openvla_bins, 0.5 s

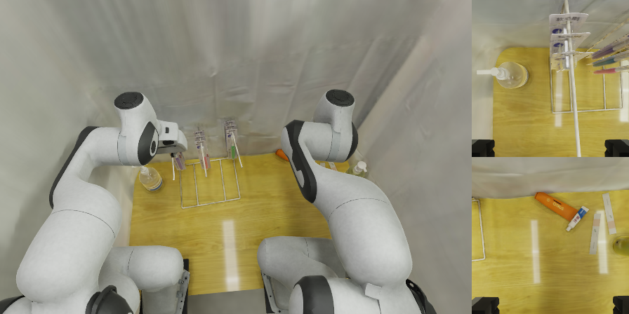R 256 -15 892, 0 47 88, 100 -5 2, 78. L -256 -5 880, 0 47 88, 99 -10 5, 78. Camera 1126, -1 -48 -88

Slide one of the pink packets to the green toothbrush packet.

139 130 126 128 128 129 255 170 103 141 129 126 125 255
